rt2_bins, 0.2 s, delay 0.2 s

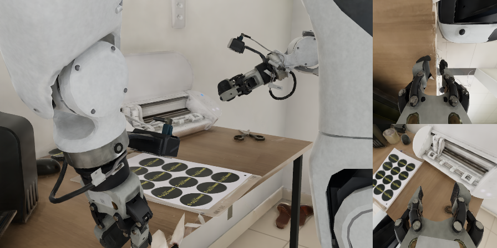R 401 -236 139, 72 51 -47, 58 -82 0, 71. L 204 322 33, 1 -35 -94, -100 1 -1, 21. Camera -135 665 310, 57 -79 -23, -81 -59 0

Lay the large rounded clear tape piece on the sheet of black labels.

0 128 128 128 128 128 128 103 128 128 129 128 127 128 255
